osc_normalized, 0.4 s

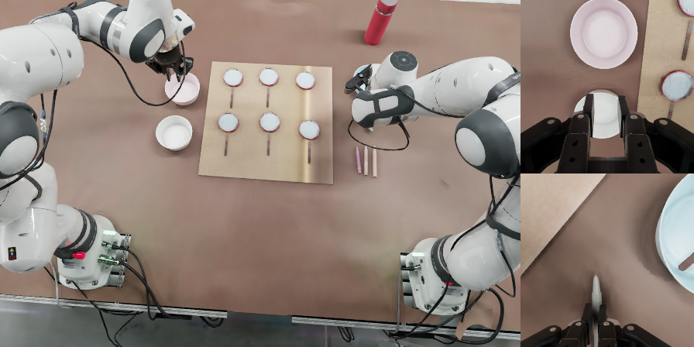R 464 -314 26, 4 4 -100, 70 -72 0, 9. L 470 295 200, -1 3 -100, 2 -100 -3, 24. Camera -150 0 1206, 31 2 -95, 7 -100 1

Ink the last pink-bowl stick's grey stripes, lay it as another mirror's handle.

[0.000, 0.001, 0.004, 0.000, 0.000, 0.000, 1.00, 0.000, 0.002, -0.003, 0.000, -0.002, 0.002, 0.44]
